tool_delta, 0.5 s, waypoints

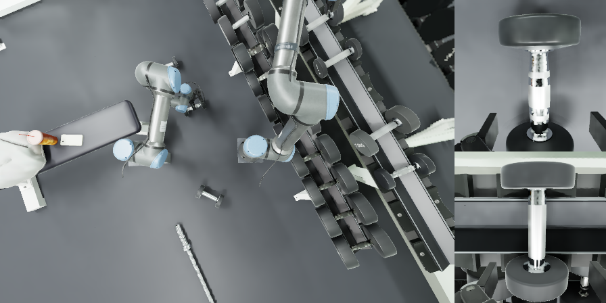R 440 780 749, 24 96 12, 46 0 -89, 88. L -283 1579 571, 0 100 0, 40 0 -92, 87. Camera 1708, 1 99 10, 100 -1 0

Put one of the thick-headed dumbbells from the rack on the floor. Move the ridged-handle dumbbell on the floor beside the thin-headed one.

R507500597500500501499 L500499580500500500475
